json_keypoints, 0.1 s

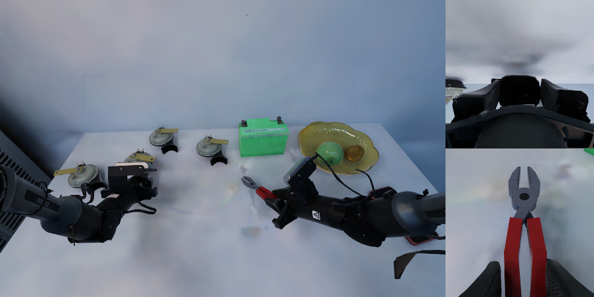R 301 -97 58, 58 53 -62, 69 -72 3, 25. L 378 278 43, 84 -2 -55, 2 100 0, 54. Camera 12 24 548, 70 1 -72, -2 -100 -4
{"right": {"points": [230.6, -160.3, 132.3, 285.2, -80.7, 57.4, 316.2, -113.1, 59.0]}, "left": {"points": [277.2, 280.3, 109.1, 378.4, 314.7, 43.3, 376.7, 241.0, 43.4]}}

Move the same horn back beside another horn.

{"right": {"points": [220.6, -170.6, 109.0, 279.8, -91.7, 38.9, 301.8, -114.3, 39.0]}, "left": {"points": [302.7, 284.0, 108.8, 399.6, 318.3, 44.7, 405.5, 286.3, 44.8]}}
